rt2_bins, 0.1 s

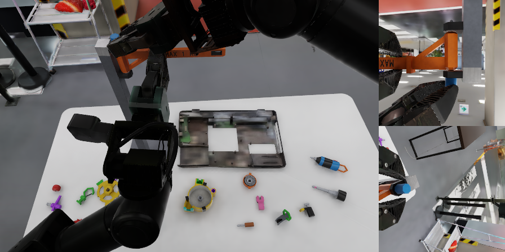R 574 158 520, 42 75 -50, 87 -50 -2, 32. L 570 75 485, 100 -9 2, -2 0 100, 20. Camera 144 -2 845, 56 5 -82, 1 -100 -5

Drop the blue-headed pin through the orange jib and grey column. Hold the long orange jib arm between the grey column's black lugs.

0 128 125 131 128 127 128 168 128 128 128 128 128 128 255
